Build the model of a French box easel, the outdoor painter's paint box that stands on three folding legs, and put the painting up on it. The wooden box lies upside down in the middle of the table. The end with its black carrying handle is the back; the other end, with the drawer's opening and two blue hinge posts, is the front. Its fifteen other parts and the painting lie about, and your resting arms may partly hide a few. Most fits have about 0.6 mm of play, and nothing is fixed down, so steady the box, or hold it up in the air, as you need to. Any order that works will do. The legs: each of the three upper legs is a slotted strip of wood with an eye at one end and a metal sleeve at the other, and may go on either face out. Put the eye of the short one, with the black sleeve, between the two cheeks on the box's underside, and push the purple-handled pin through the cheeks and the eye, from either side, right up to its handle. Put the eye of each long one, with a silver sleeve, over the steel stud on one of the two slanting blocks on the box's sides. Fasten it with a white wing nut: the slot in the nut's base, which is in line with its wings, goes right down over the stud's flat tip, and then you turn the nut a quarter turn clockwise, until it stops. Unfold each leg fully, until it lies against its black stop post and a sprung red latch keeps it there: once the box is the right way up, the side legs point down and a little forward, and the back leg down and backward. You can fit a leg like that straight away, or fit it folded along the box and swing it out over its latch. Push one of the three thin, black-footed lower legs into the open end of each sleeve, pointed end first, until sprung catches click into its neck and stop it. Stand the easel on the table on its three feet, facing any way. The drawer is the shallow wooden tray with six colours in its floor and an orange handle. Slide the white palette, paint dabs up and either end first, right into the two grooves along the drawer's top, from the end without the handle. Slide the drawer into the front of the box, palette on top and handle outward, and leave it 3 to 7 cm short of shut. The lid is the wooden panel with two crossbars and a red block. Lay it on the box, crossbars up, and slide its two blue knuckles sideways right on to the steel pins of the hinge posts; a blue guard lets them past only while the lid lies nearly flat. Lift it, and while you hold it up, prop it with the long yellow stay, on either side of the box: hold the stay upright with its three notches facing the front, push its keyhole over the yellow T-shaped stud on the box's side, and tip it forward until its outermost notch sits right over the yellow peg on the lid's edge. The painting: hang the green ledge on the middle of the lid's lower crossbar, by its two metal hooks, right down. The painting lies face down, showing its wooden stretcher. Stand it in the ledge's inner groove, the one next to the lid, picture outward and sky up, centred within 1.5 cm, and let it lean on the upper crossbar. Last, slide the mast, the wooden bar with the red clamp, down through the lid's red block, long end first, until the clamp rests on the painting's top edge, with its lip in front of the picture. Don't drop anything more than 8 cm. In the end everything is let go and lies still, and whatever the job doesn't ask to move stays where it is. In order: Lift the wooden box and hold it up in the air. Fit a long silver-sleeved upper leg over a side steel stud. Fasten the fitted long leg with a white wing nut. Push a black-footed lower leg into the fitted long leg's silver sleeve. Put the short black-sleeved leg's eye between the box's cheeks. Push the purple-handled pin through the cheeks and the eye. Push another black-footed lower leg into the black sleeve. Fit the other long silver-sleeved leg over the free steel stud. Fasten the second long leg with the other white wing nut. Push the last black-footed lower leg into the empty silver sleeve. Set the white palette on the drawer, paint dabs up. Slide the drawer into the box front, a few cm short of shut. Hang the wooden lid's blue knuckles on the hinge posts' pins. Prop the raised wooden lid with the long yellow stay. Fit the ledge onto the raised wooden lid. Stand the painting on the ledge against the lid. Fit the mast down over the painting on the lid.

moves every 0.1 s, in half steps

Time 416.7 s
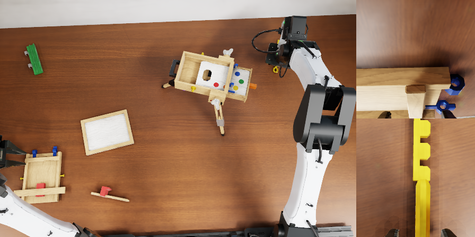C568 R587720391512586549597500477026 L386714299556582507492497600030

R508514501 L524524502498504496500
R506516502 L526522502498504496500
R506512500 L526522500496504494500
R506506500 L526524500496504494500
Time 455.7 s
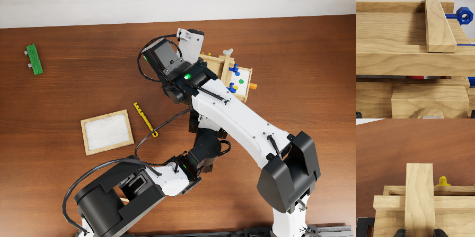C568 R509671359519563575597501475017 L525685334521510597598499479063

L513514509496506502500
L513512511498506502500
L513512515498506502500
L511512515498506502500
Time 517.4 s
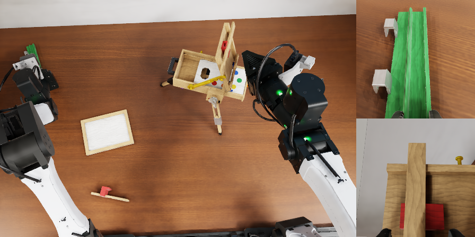C568 R540647345459518589529596494034 L381719378463543582591501541016

hold
R526506494497506486500 L500478498
R553514486494510470500 L500454498
R565516485495510460500 L523442514488502499490
R561506489503508458500 L544432531480502500490
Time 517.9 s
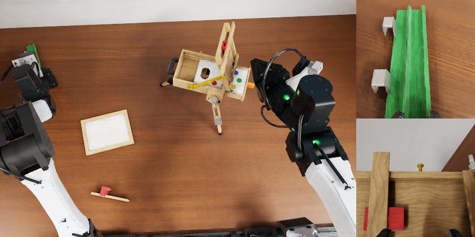C568 R548653342466530589539591485034 L382718378463550579591502541016

R548502494505506462500 L551428540482504503490
R544504495503504462500 L565426539486506505490
R546510493499504462500 L561414531490504505490
R550512492499504462500 L560400528494502504490
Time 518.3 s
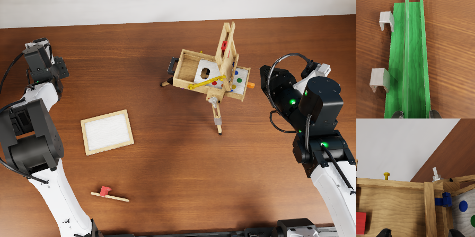C568 R555657340473538589553583481034 L394715383467563571593506537016

R536498495502504470500 L540408523
R536500493500502470500 L540400521506500506490
R539506491498502468500 L537390515504496506490
R547508490497502464500 L547374516507496508490
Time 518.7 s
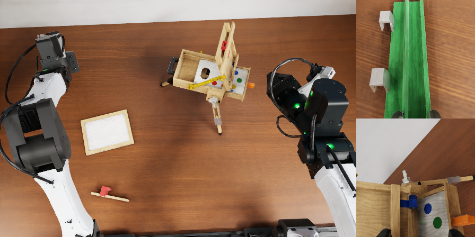C568 R560661338479545587563574477034 L404712384470569565594508534016

R536498493500500472500 L536380519513498507490
R535500491498500470500 L535374517515496507490
R539506487496500468500 L533374510513494507490
R545508485495500464500 L545366509513494507490
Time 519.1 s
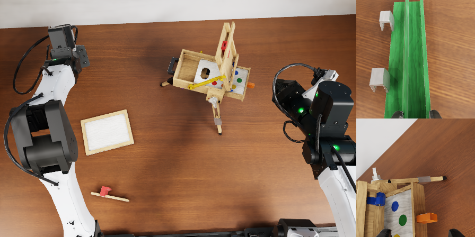C568 R566665335485551584572564474034 L414707385471573562594510532016

R535498489500498472500 L533372512517496507490
R533502487496498472500 L535370509519496507490
R537512481492496471500 L534374501517494507490
R543516479489496467500 L546372497516496505490
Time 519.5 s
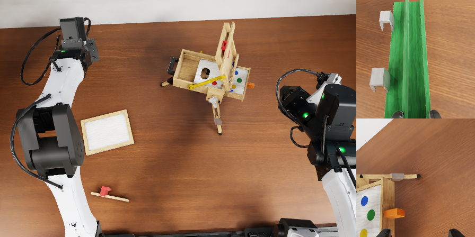C568 R571668332490557581579554472034 L423699385471573561594511531016

R533504485494496472500 L534378501518496505490
R531506484492496473500 L534374499520496504490
R535510479490494471500 L536374493518494505490
R542512475489494467500 L547372488516494505490
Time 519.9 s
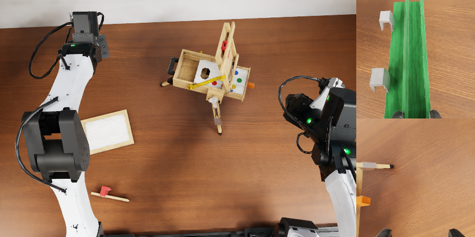C568 R576672328496564577585542470034 L433693383472574561595512530016

R533502483494494472500 L534380495520496504490
R531506480492492473500 L534378493522496502490
R532514473486492473500 L533380483520494502490
R538520467484492469500 L545374479520494502490
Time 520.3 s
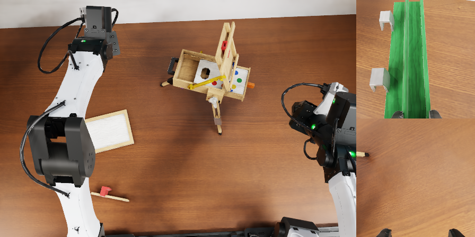C568 R580675324501569572590531470034 L442686381472574561595512529016

R528510478488492475500 L533382487522494502490
R528510476488490475500 L533380485522494502490
R530516468484490475500 L530382478520494500490
R533518461482488473500 L542380471520494500490
